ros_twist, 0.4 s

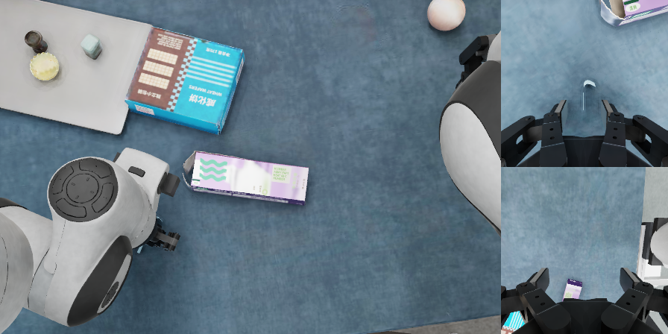R 317 -251 309, -3 -2 -100, -100 -2 3, 85. L 292 171 26, 1 -1 -100, -48 -88 0, 41. Camera 149 20 897, 26 -3 -97, -12 -99 0

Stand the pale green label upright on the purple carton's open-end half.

right_twist: {linear: {x: 0.000, y: 0.000, z: 0.000}, angular: {x: 0.00, y: 0.00, z: 0.00}}
right_gripper: {position: 0.085}
left_twist: {linear: {x: 0.000, y: 0.000, z: -0.001}, angular: {x: 0.00, y: 0.00, z: 0.00}}
left_gripper: {position: 0.041}
